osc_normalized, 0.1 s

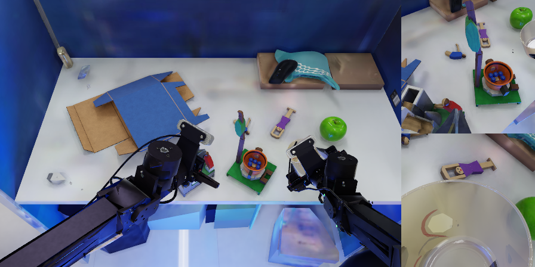R 422 -314 92, 84 4 -54, 33 -82 46, 76. L 375 -23 223, 68 -56 -47, -64 -77 1, 0. Camera -6 3 854, 57 -3 -82, -6 -100 0

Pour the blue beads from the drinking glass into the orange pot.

[-0.008, -0.096, -0.013, 0.040, -0.027, -0.073, 0.20, 0.000, 0.000, 0.000, 0.000, 0.000, 0.000, 1.00]
